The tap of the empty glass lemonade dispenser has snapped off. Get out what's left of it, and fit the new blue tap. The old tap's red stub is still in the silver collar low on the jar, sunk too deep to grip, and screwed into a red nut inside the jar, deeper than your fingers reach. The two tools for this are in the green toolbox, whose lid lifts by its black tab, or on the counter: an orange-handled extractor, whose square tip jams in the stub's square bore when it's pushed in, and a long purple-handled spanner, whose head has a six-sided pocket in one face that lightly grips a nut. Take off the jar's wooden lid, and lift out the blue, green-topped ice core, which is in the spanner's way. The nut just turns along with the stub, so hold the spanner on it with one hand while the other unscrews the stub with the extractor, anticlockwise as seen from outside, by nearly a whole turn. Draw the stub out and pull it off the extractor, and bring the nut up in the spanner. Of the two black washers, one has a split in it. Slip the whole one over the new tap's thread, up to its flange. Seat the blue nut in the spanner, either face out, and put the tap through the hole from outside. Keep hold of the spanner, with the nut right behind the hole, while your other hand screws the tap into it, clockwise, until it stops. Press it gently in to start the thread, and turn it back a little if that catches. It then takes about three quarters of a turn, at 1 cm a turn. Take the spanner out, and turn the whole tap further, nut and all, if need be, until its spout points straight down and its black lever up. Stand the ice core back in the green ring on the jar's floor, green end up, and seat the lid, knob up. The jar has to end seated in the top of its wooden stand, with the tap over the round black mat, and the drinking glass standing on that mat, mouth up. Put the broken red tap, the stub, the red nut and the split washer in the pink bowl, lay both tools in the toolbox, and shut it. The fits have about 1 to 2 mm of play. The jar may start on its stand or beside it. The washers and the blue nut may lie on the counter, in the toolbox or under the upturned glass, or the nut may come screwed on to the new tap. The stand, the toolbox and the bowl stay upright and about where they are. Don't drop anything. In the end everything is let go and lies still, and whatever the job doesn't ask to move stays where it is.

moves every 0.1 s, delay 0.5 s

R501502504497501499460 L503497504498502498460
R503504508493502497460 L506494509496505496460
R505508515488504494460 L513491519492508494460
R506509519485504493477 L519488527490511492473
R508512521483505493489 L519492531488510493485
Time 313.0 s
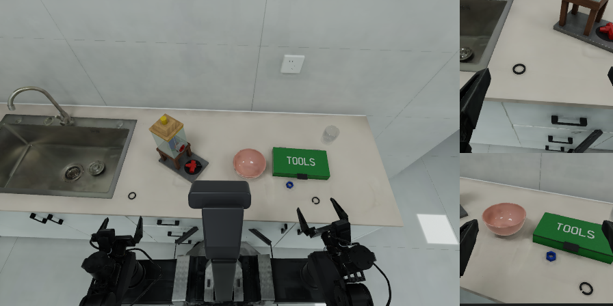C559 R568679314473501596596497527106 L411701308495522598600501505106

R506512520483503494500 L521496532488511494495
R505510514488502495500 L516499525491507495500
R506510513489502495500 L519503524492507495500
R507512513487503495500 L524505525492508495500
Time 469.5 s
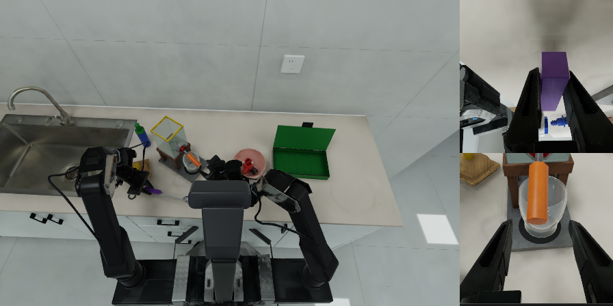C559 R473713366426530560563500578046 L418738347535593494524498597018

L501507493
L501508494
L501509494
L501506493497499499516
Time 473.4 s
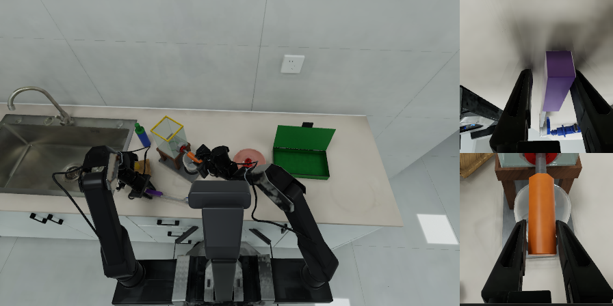C559 R466714373430549553560499580022 L417744347536593493523499597032

R509498496
R507498497
R507496497
R507496496
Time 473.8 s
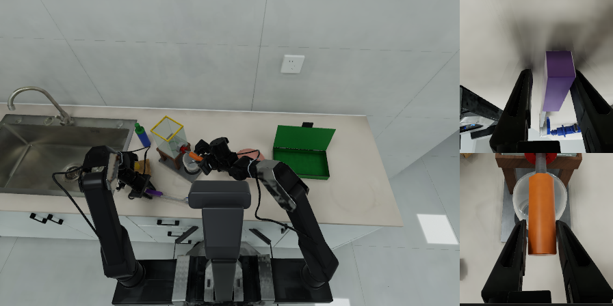C559 R469712372433559546555498583022 L417744347536593493523499597032

R507495497
R507496497
R507496497
R505496499
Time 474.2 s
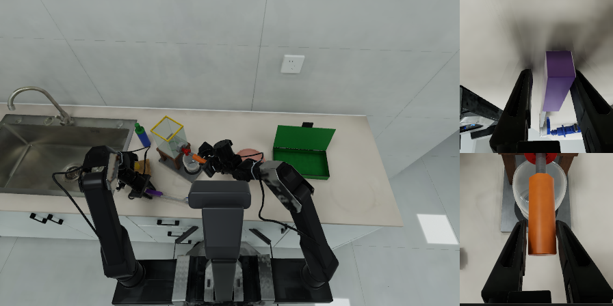C559 R472713370434560546555498583022 L417744347536593493523499597032

R502496500
R501496501
R501496501
R501496501
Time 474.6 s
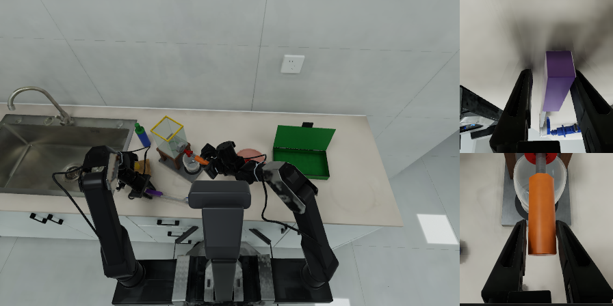C559 R475713368434559546555498583022 L417744347536593493523499597032

R501496501
R500497501
hold
hold
hold
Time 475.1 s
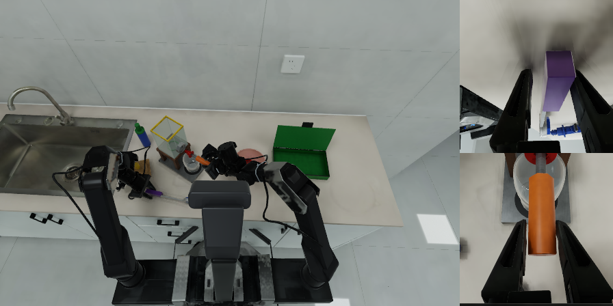C559 R476712368434559546555498583022 L417744347536593493523499597032

R502500495500498502490 L498490501
R504501491499495504490 L497480502
R509502484500491506490 L500469504501499498500
R512503482501489508490 L502462505503498497500
R511503485500492506490 L503469504503498498500
R511504485500493506490 L513474501504496495500
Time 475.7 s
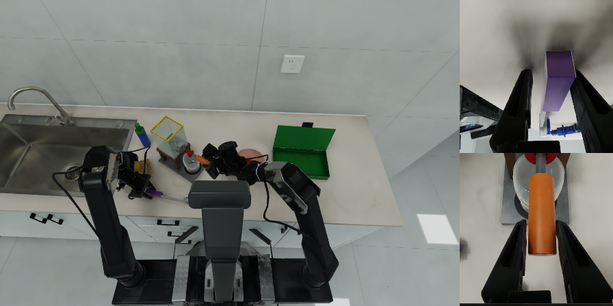C559 R476711368433558545555498584022 L418744346536593492523500597032

R510503482501490508490 L524476498504494490500
R510502484501491507490 L523479497504495490500
R511505484501491507490 L525479496503496489500
R511503481502489508490 L529478497503495488500
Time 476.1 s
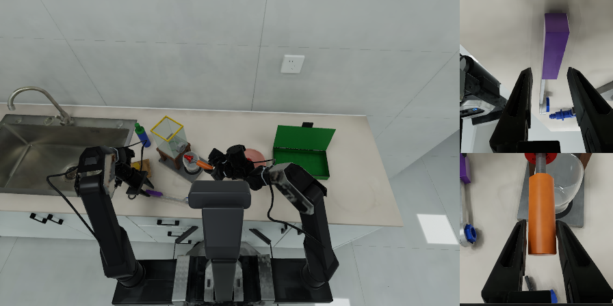C559 R479712361422551535543503590022 L418732347539592493521499598032

R510504484502492506490 L524481497503496490500
R510505484502492506490 L525481497502498489500
R510504480503489508490 L528479497501497487500
R510507484501492506490 L524482497501498489500
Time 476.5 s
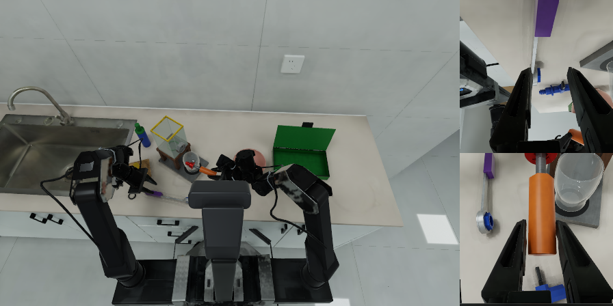C559 R481712356413542526531505595022 L425725346550587499513494599032

R510508484502492506490 L524481497501499489500
R510507481503489508490 L528478497500498487500
R509507484502491506490 L523482497500499489500
R505507493500497501490 L522482496500501489500
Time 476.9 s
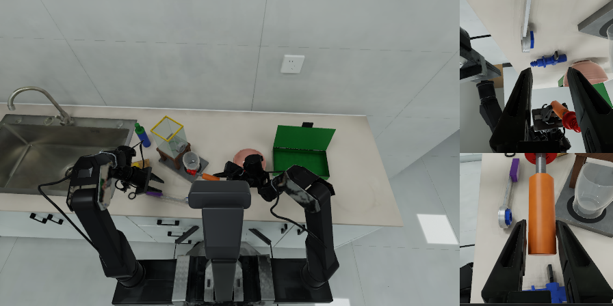C559 R484711348406530515517503599022 L435718344563577504505491599032

R501505498 L523482497498501489500
R500502500 L523483497499501489500
L514489498500501493500
L511491498500501495500
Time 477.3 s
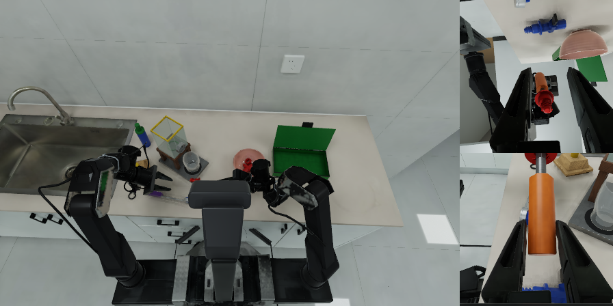C559 R488712342402519503503499600022 L445710343575566505500492600032

L511490498499501495500
L512490498499501495500
L510492498499501495500
L508493499500501496500
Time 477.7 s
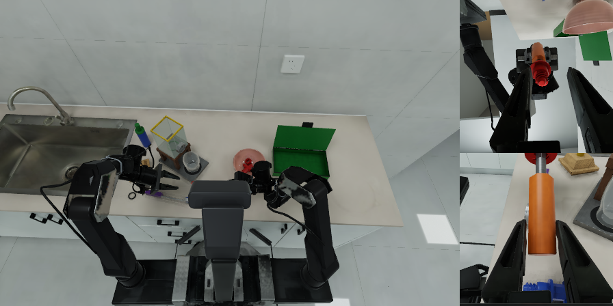C559 R488713340402518501501499600022 L453705342584555503500494600032

L507494499500501496500
L507493499500501496500
L507493498499501497500
L506494499500500497500
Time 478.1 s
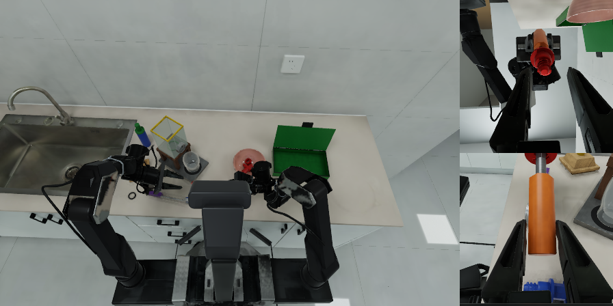C559 R488713340402519501501499600022 L458701341588548501500497600032

L504496500
L502498499
L501498499
L501498499
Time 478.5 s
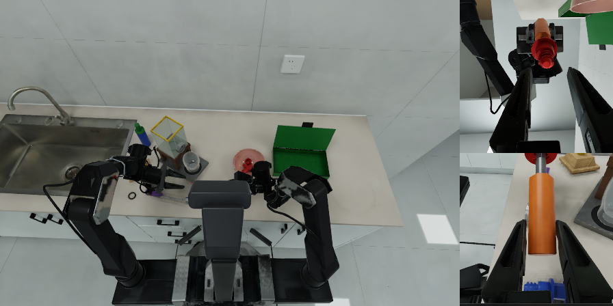C559 R488713340402519501501499600022 L460700341589545500501499600032

L501497499
L501497500
hold
hold
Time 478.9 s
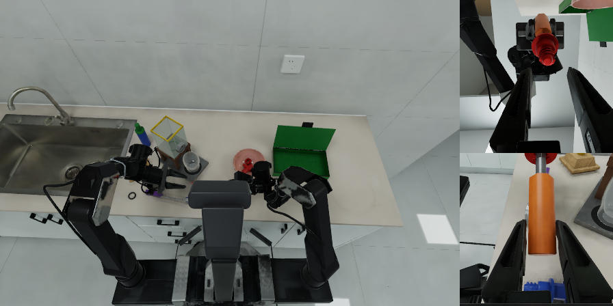C559 R488713340402519501501499600022 L461699341590543500501498600032

hold
L505504500499501500500
L510508500
L514510500500501499500
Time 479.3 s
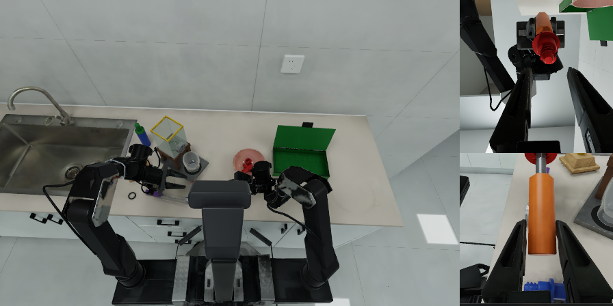C559 R488713340402519501501499600022 L461699340590543500501498600032

L515511499
L515510499
L515509499
L513509499
L512508499
L507506499500501500468
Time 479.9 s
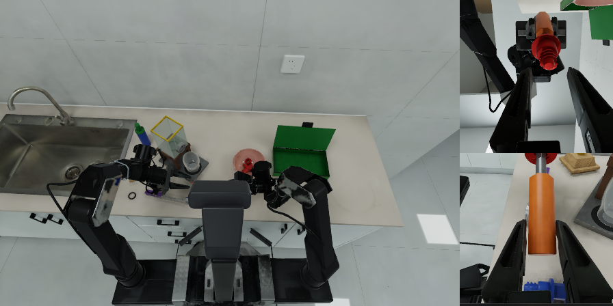C559 R488713340402519501501499600022 L465700341591542499501498600032

L502503499500501500468
L500502500500500501479
L500502501500500501479
L500501501500500500479
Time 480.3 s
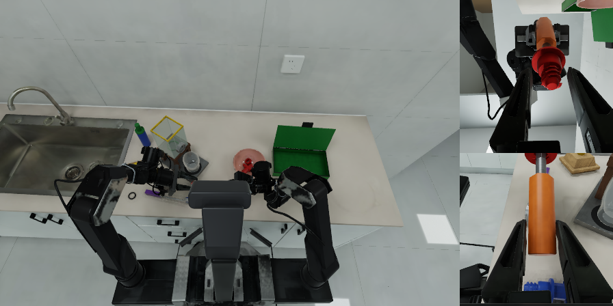C559 R488713340402519501501499600022 L470703341591541499502498600032

R504502500 L496499501
R507503500 L492497501
R506503501 L493497501
R508504503 L492497502
R510505502 L491498502
R509505502 L491497502
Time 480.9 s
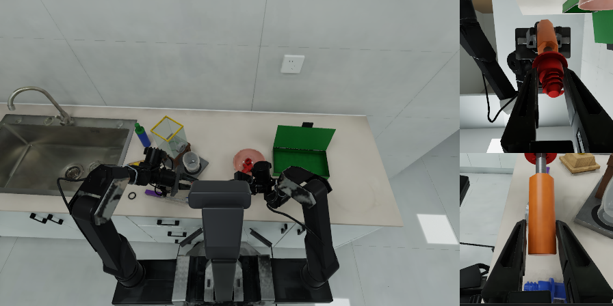C559 R488714340402519501501499600022 L472704340591541499502498600021

R510506502 L490497503
R508504501 L492495502
R508504500 L492495502
R505502500 L495496502
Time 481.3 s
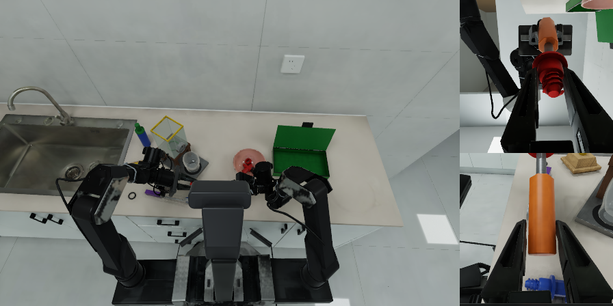C559 R490714340402518500500499600022 L470703339591541497504499600021

R502501500 L497498502
L499498501
hold
hold
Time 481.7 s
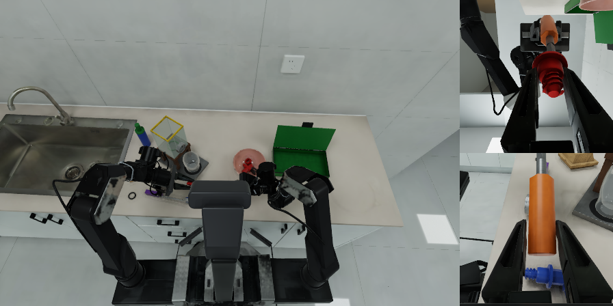C559 R494715340402519501501499600022 L467702340591542497503499600021

hold
hold
hold
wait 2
R509498506500502498490 L507502505501500504490
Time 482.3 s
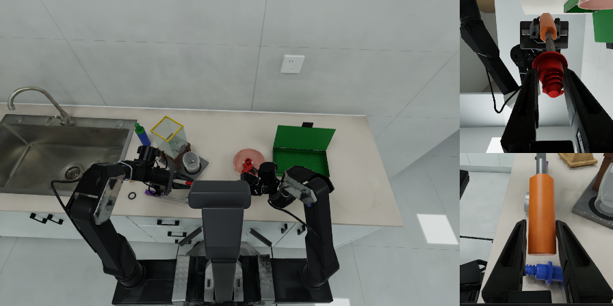C559 R494716341402519502501499600022 L466702340591542498503499600021

R517496511501503496490 L515504510502500507490
R526492518502505495490 L523505516503501510490
R530489521502506494490 L528506519503501511490
R530489522502507494490 L528506519503501511490
R530488522502506495490 L529506518503500511490
R531490522501506494490 L529506520504499511490
R533489524501506494490 L531505520505500511490
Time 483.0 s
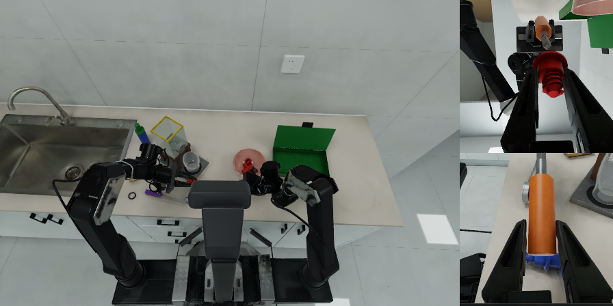C559 R499717342403524503503500600022 L469702343588548500502497600021

R520491516501504497490 L521504512502500506490
R520492517501504497490 L522504513503499506490
R524495519500504496490 L525507518505497509490
R532494525500506495490 L532506522506498510490
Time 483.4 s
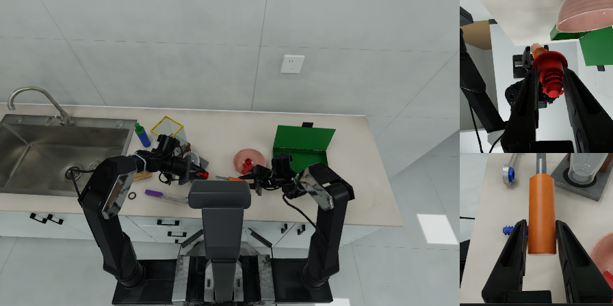C559 R511715349406532511510498599022 L479704351579562504501491600021

R520494517501504497490 L523505512503500506490
R520496516500504497490 L522505513504499505490
R525499518499504496490 L525506518506496508490
R533501524499506495490 L534506522508496508490
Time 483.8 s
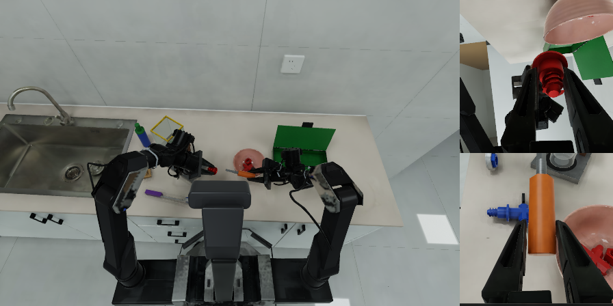C559 R520713355409538515515497599022 L487706358570570510501485599021

R521500517500504497490 L524505512505498505490
R521503514499503497490 L522506512505498504490
R527506515498503497490 L524506517506496506490
R534508520498505496490 L532506522508495506490
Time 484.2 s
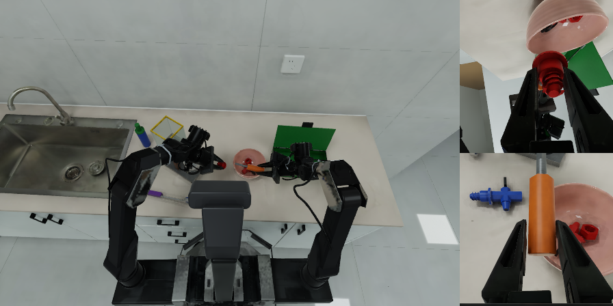C559 R530712362412543520520497598022 L495708365562576518499478598021

R522505514499504497490 L523506511504498503490
R520507514498503498490 L518507509503498502490
R525511515498503497490 L516509511504497503490
R532514520498505496490 L519511514506497502490
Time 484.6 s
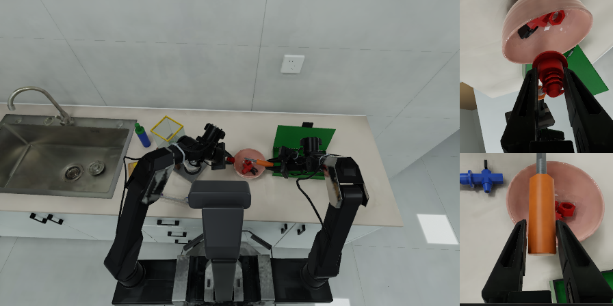C559 R540713368415548524525496597022 L504709372554579528497469595021

R522511513498504498490 L515510506503499501490
R520510513498503498490 L510514502501499501490
R524512516498503498490 L507519503501498501490
R531514521499504497490 L508523503501498501490
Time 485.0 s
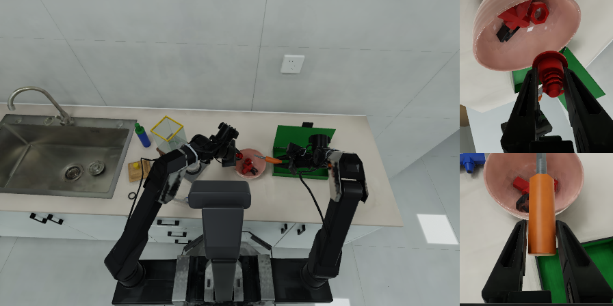C559 R551716374419552526529497596022 L512711379548579538494460591021

R521511514499503498490 L506519500
R520511513498503498490 L504521499
R524513516498503498490 L502522500
R531514520498503497490 L501525500
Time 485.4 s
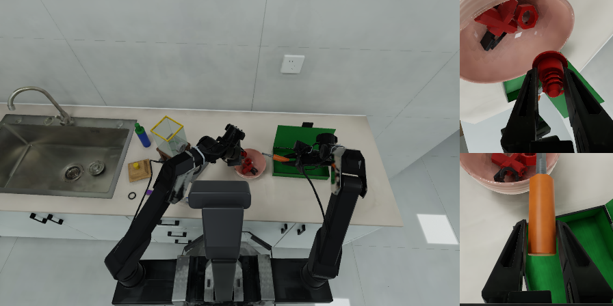C559 R559720378421555528533499594022 L516715381546579541494457590021

R527522516497503498490 L501524499
R520523513498503499490 L502520500
R513520508 L502515500
R506517504 L501509499500500500514
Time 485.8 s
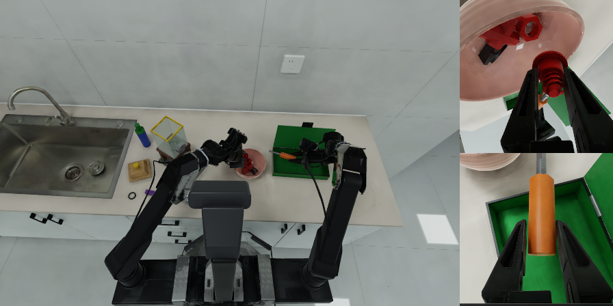C559 R568725383424558530536500593022 L518721382545579542493456590021

R502516502 L501505499500500500514
R499514501 L501503499500500500512
R498512499 L501502499
R498511498
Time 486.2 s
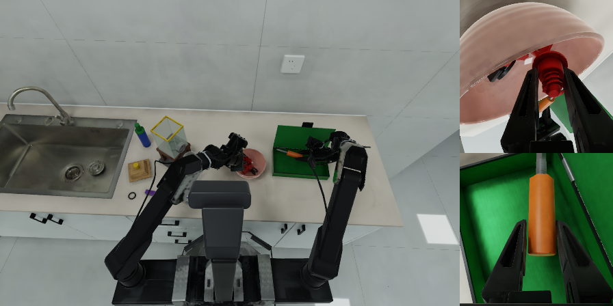C559 R577732388427560531540501592022 L519728382545579542493456590021

R499509499 L501502499
R499509500
R498509500
R498509499
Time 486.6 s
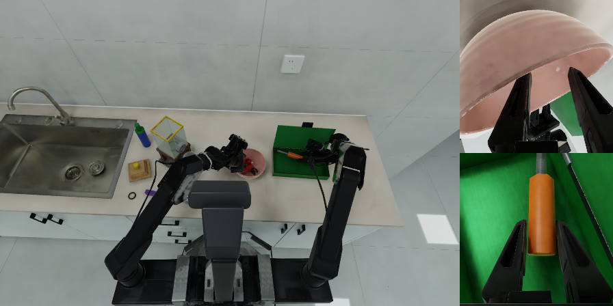C559 R579737390427560532540500592022 L519730381545579542493456590033

R499506499499500499516
R499503499498500499516
R498500500499500500514
R498500500
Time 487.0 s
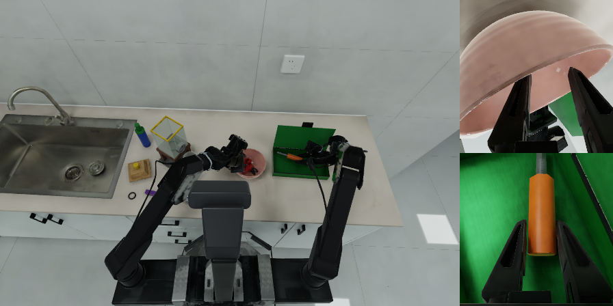C559 R579741389427561532540500592022 L519730381545579542493456590034

hold
hold
hold
hold
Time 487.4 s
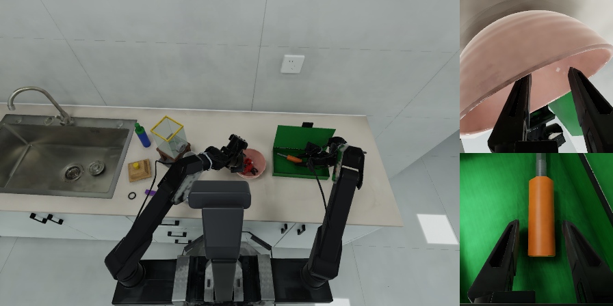C559 R579742389427561532540500592035 L519730382545579542493456590034

hold
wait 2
L500488499
L500476499
L499460498501501501500
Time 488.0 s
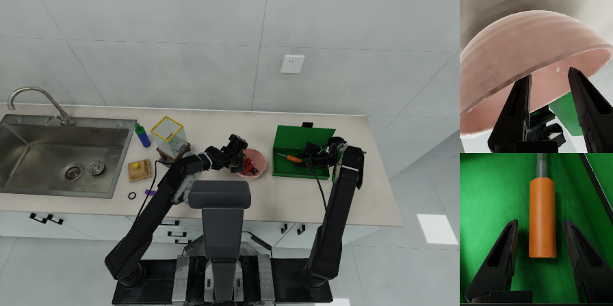C559 R579742389427561532540501592037 L519730381545579542493456590034

L498449498502502501500
L496460492503508505510
L493476487504513509510
L490496484502515512506
L490506483501516513500
L491508484501516513500
